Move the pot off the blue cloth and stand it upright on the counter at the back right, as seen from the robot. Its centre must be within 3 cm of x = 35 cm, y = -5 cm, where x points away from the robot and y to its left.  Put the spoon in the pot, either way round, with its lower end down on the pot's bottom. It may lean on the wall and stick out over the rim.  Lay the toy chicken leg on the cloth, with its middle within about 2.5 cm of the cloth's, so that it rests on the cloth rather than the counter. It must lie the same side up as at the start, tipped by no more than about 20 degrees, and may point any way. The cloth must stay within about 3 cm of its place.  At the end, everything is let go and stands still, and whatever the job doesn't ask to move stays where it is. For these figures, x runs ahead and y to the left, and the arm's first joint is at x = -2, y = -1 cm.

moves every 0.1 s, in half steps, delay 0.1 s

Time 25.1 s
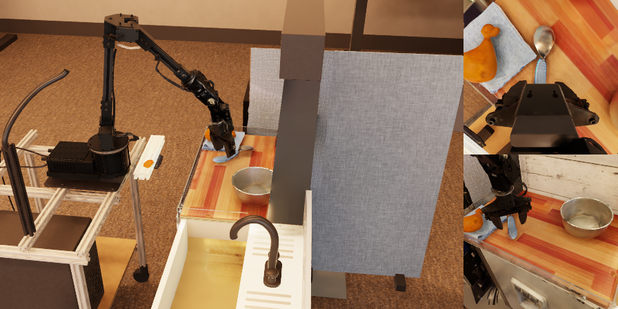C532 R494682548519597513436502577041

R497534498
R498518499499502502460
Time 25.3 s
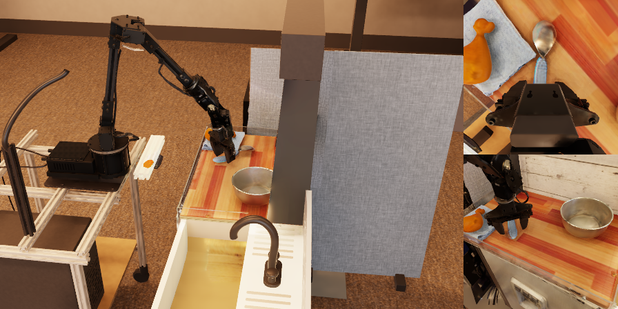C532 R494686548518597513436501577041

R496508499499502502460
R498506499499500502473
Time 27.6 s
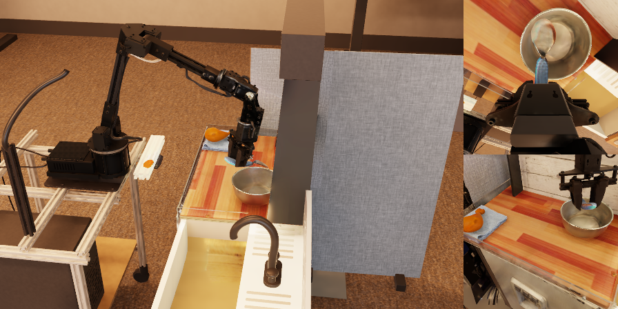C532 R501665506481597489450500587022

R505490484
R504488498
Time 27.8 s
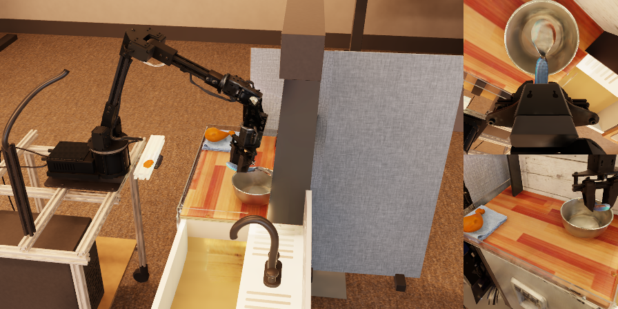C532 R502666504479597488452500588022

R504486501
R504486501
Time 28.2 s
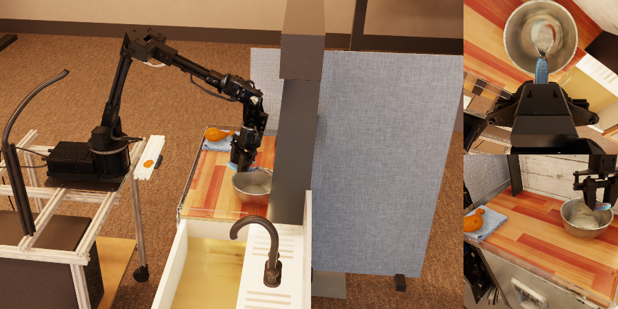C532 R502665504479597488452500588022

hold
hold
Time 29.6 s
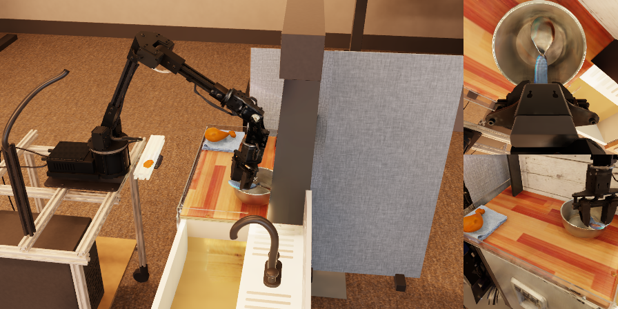C532 R503676503480597488450500587032

R500504500
R498504499
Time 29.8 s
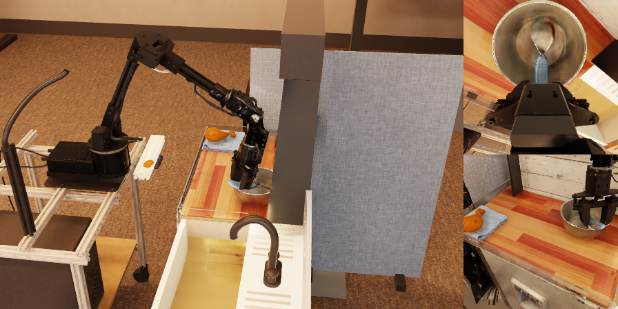C532 R503676503480597488450500587032

hold
hold
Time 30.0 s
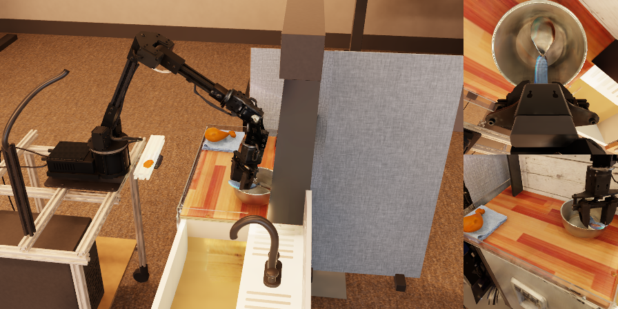C532 R503676503480597488451500587032

R497478501
R497454501
R476432511506500487500
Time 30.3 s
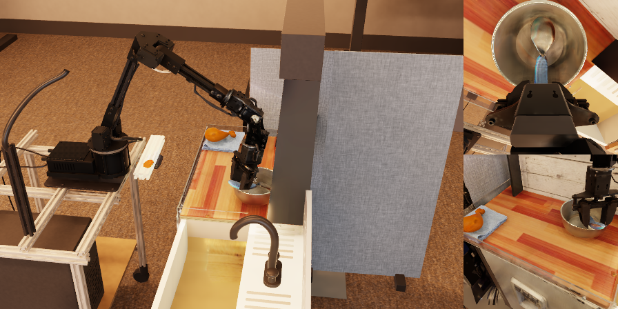C532 R502676503479597489451499587032

R453422522512500477500
R434434531516500468500
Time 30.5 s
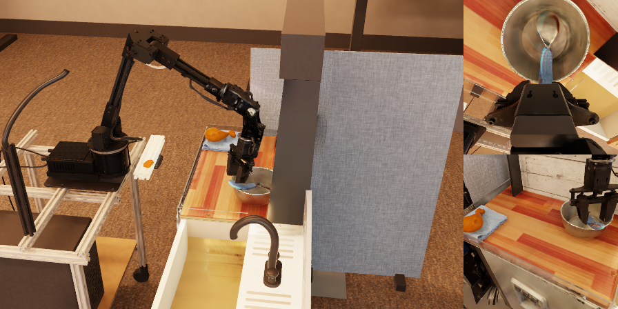C532 R499670505481598491451499587032

R427460529517502463500
R453478517510502478500
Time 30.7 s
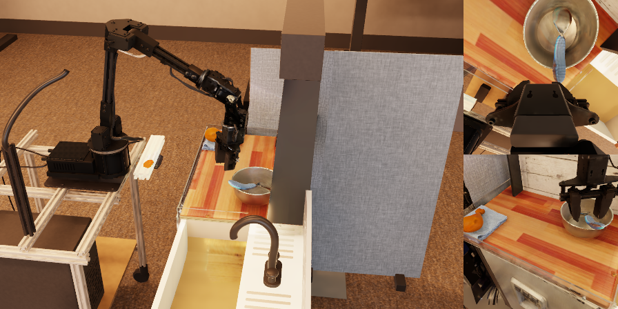C532 R492665508492600497451499587032

R486484503504502491500
R502494501
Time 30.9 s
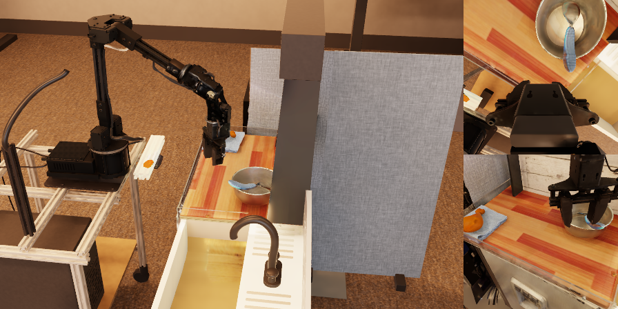C532 R488663510498600499451500587032

R502496501
R503496502
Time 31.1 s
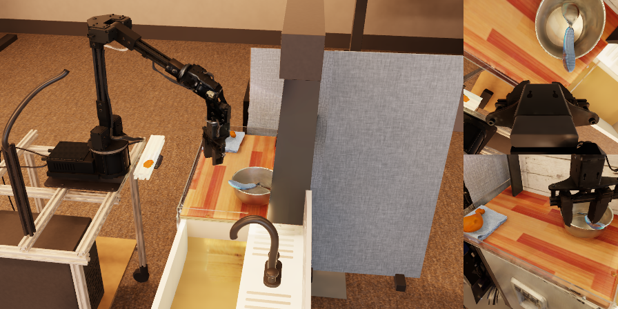C532 R488663509498600499452500587032

R503496502
hold
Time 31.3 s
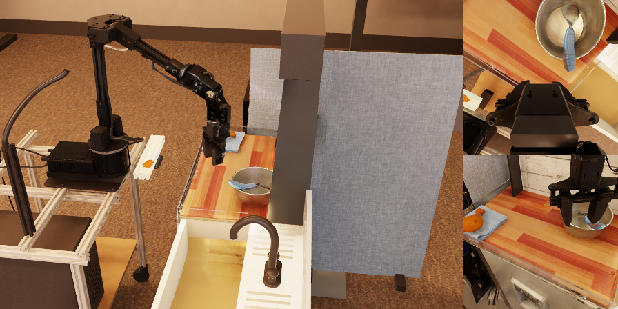C532 R488663510498600500452499587032

hold
hold
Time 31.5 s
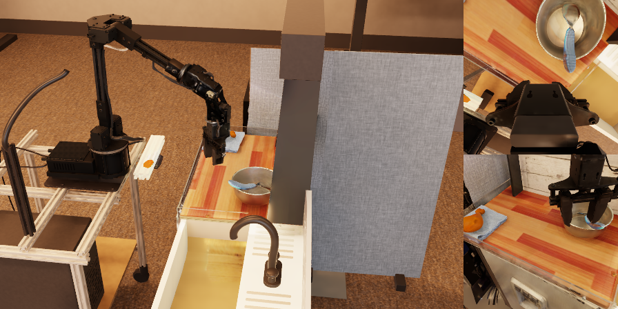C532 R488663510499600500452499587032

hold
hold
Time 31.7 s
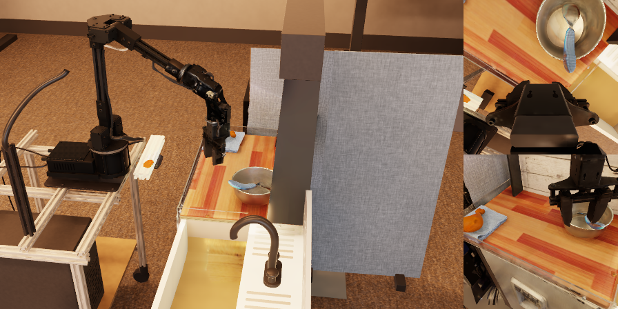C532 R488663510499600500452499587032

hold
hold
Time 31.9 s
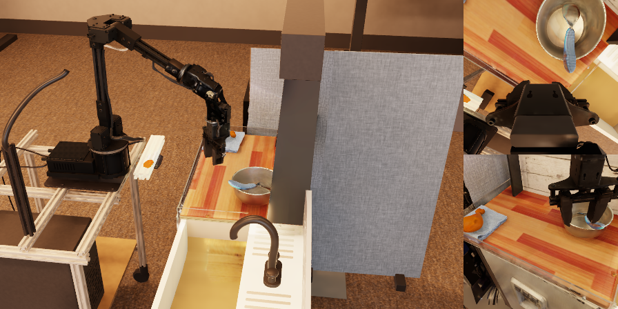C532 R488663510499600500452499587032

hold
hold
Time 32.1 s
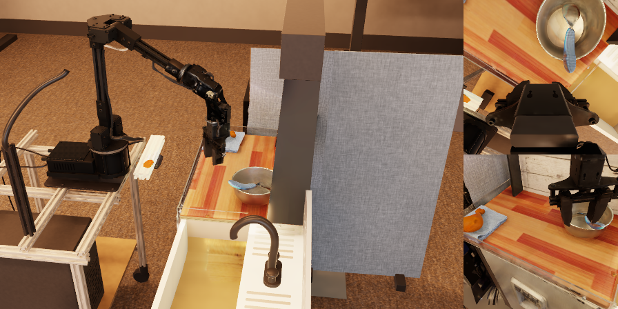C532 R488663510499600500452499587032

hold
hold
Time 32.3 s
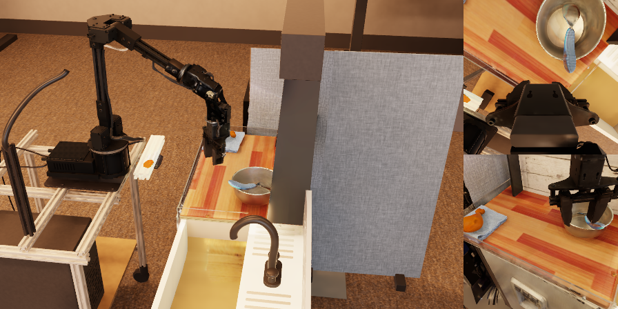C532 R488663510499600500452499587032

hold
hold
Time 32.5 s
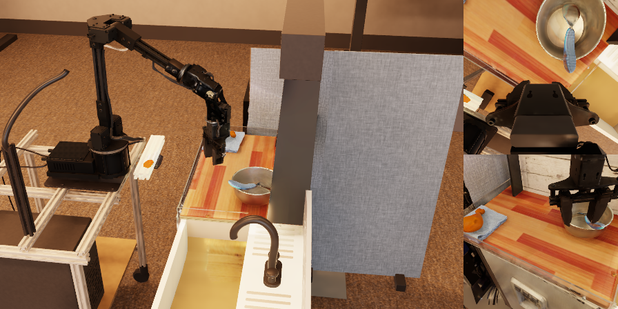C532 R488663510499600500452499587032

done
